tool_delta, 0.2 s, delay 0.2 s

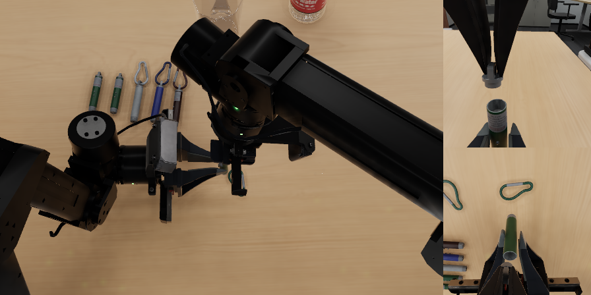R -29 729 267, -19 98 -1, -2 -1 -100, 3. L -43 790 265, 100 9 2, 2 0 -100, 12. Camera 864, -5 94 35, 100 5 0

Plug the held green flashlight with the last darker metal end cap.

R496502500500498497497 L500500500500500500488
